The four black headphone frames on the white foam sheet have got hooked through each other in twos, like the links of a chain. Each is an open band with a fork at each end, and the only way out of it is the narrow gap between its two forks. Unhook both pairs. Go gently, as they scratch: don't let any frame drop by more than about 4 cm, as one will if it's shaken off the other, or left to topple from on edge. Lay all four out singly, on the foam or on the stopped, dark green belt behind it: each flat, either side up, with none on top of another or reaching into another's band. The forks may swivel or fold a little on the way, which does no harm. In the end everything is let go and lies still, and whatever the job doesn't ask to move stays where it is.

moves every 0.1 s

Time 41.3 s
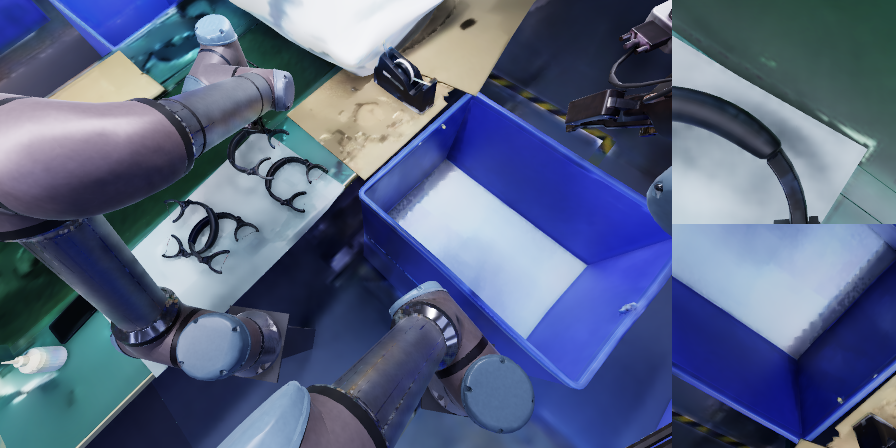C570 R587594318508588547401500517087 L427684399500600500514501599011

L417509601
L432508577
L423512574
L416515569
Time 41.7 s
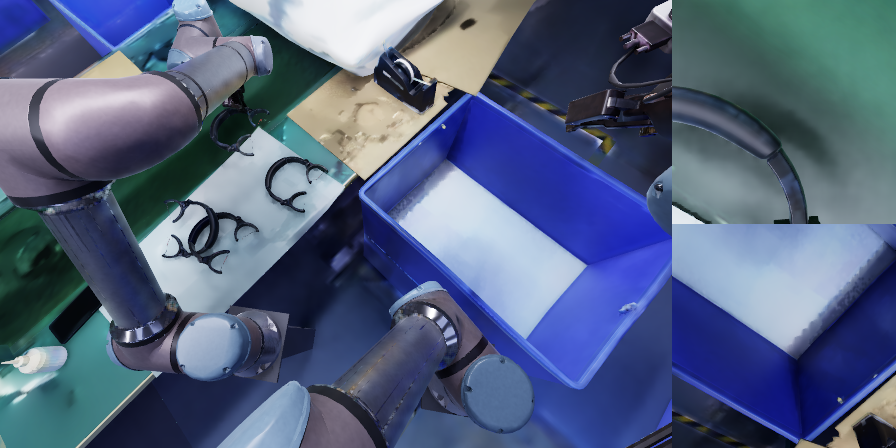C570 R587594318508588547401500517087 L410685420500600500514501599011

L406519567
L402521561
L405522551
L417520540
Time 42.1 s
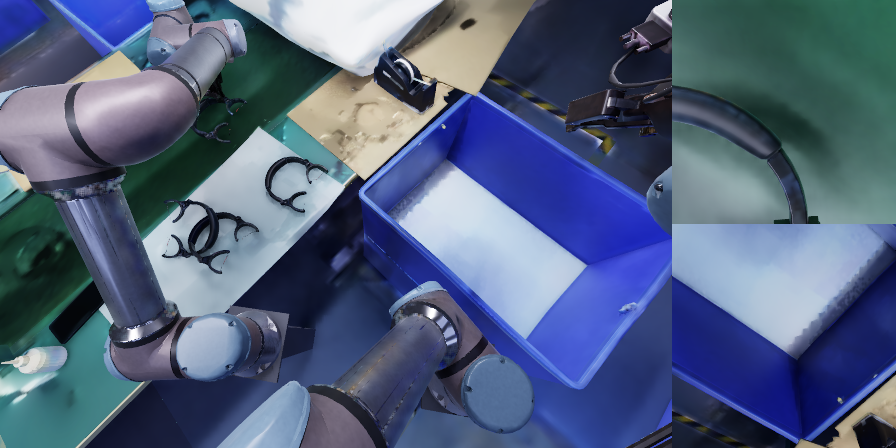C570 R587594318508588547401500517087 L388690436500600500514500599011

L437516527
L458512517
L475508509
L487505505
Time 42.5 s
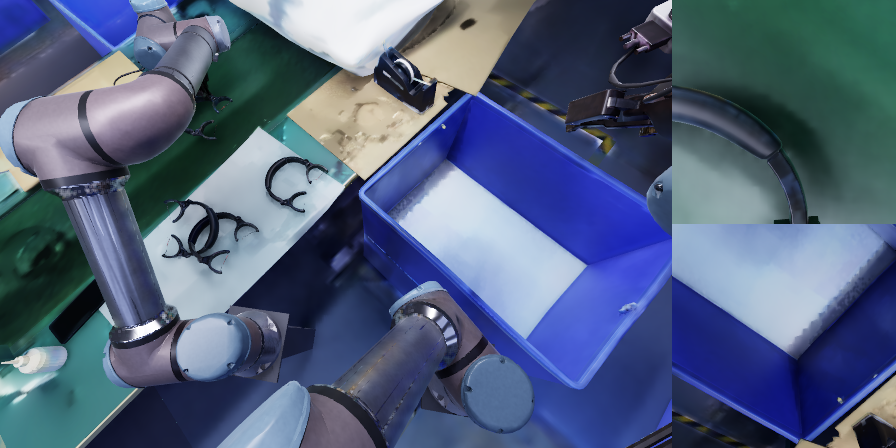C570 R587594318508588547401500517087 L376692441500600500514500599011

L494503502
L497503501
L498502501
L499502501
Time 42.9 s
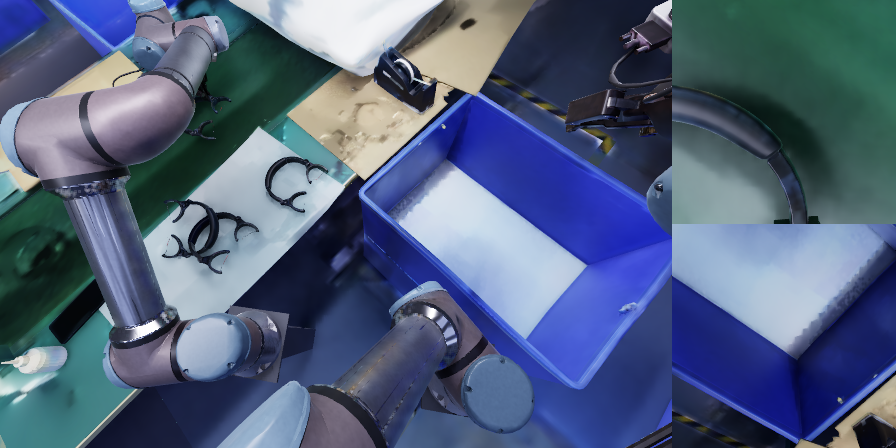C570 R587594318508588547401500517087 L374693441500600499514501599011

hold
hold
L500506500
L500511500
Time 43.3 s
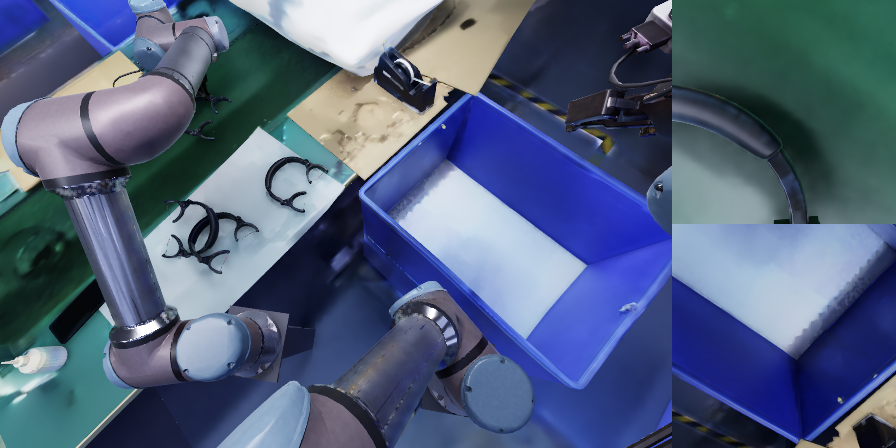C570 R587594318508588547401500517087 L374693441500600499514501599011

L501510500500500500531
L501509499500500500531
L501505499500500500531
L501501499500500500531
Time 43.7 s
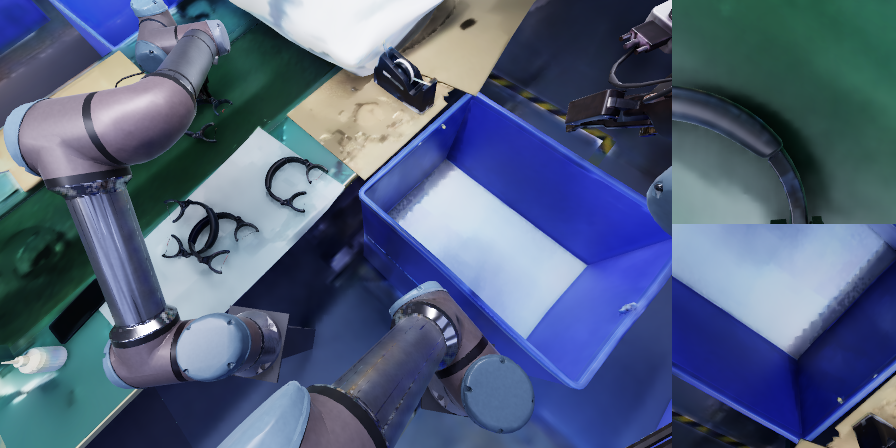C570 R587594318508588547401500517087 L374695441500600500514500599022

L501486499500500500527
L501472499500500500511
L501453499
L500434501
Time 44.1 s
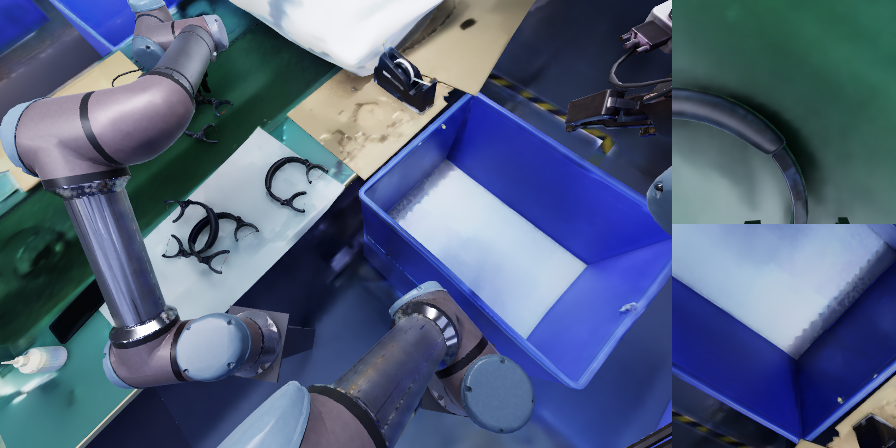C570 R587594318508588547401500517087 L374691441500600499514501599042

L501444500
L501458500
L501474500
L501485500
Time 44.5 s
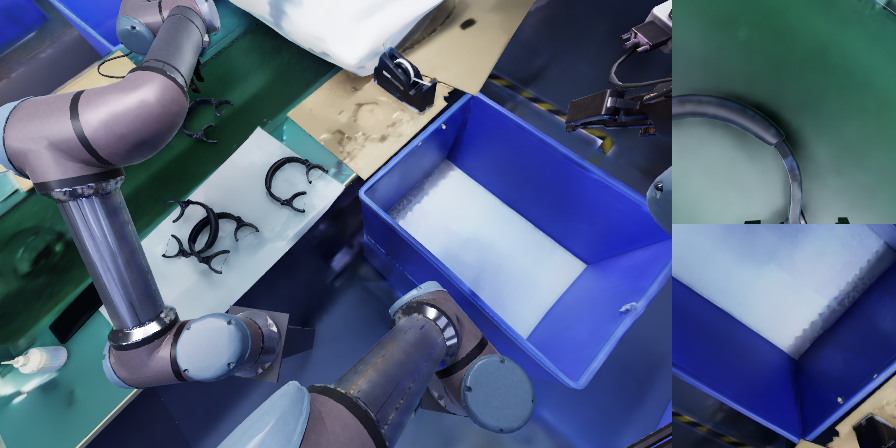C570 R587594318508588547401500517087 L374680441500600499514501599042

L501491500
L501494500
L501496500
L500498500
